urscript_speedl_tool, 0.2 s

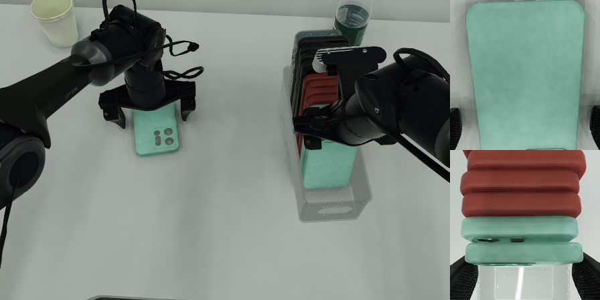R 159 559 353, -2 93 37, 100 0 6, 73. L -125 675 461, -2 100 9, 99 0 16, 99. Camera 691, 0 86 50, 100 0 0

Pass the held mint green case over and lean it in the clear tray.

speedl(in_tool([-0.001, 0.008, 0.001, -0.03, -0.01, -0.01]), a=5) # right
rq_move(95) # right
speedl(in_tool([-0.002, 0.001, 0.003, 0.02, -0.03, 0.02]), a=5) # left
rq_move(0) # left
